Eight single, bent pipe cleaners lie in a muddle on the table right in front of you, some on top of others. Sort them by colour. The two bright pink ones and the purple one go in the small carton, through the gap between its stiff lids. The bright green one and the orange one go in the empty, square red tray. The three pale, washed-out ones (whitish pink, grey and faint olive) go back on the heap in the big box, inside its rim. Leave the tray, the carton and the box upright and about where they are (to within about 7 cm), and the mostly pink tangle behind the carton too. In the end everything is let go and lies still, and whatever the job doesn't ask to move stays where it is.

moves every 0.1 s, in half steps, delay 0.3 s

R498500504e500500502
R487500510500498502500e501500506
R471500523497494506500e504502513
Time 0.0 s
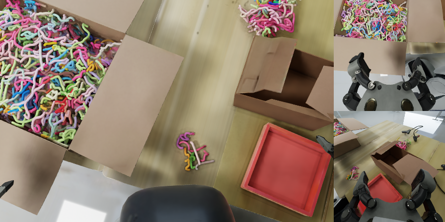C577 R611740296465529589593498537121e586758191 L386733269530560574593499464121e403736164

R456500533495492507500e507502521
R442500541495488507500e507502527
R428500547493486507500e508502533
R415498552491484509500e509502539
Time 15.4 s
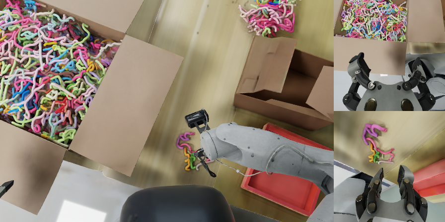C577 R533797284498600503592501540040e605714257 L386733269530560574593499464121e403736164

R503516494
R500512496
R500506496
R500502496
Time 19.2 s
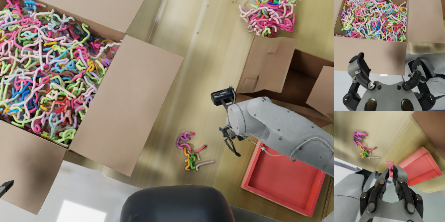C577 R553776298500600500595500532009e614700252 L386733269530560574593499464121e403736164

R574430568
R571432565
R569432565e489454507
R566432567e482444512
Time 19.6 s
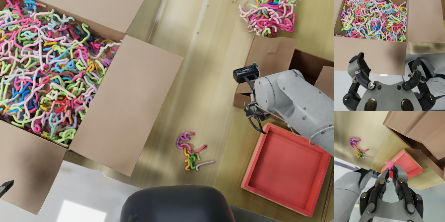C577 R568762311500600500595500532009e615690251 L386733269530560574593499464121e403736164

R545456544
R516482516
hold
hold
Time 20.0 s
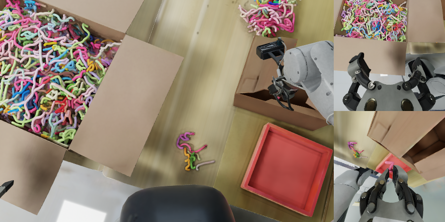C577 R580751322500600502595500530009e614684252 L386733269530560574593499464121e403736164

hold
R504500517504510500492e498504504
R523504559516534504492e495518509
R558514604528562505492e492536513
R599526615532582504492e492550515
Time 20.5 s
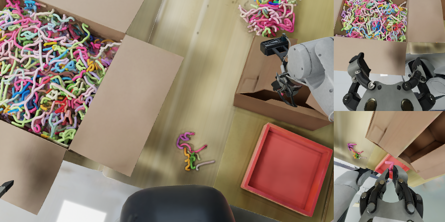C577 R580751323500600502596500528009e613684253 L386733269530560574593499464121e403736164

R625538598528588501492e490554513
R627542562520576500492e493548509
R591534527510550499492e495534505
R537520507502520498492e498516504
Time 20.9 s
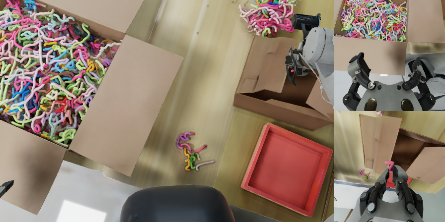C577 R598754346505597524596501474008e612690255 L386733269530560574593499464121e403736164

R504508500
hold
hold
hold
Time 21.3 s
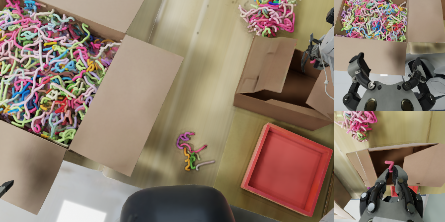C577 R609758350511596526589502454008e611696256 L386733269530560574593499464121e403736164

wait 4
R500530502
R500560504
R496578500
R496546498
R494546497
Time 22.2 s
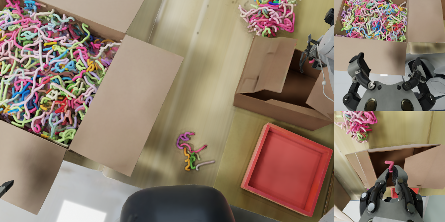C577 R610764351512595527589502454008e611698256 L386733269530560574593499464121e403736164

R496560503501500504493
R494578499
R498548498
R481542504503498510493
